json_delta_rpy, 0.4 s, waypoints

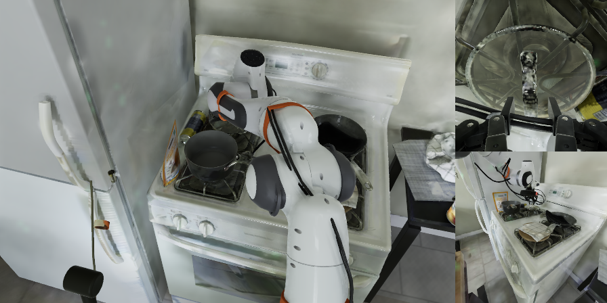R 777 309 91, 34 22 -91, -55 83 0, 42. Camera -232 122 970, 67 14 -73, 20 -98 0

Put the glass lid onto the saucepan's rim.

{"arm": {"position": {"x": 7.8, "y": 3.8, "z": -4.7}, "rotation": {"roll": 0.1, "pitch": -0.3, "yaw": 0.1}, "grip": 0.48}}
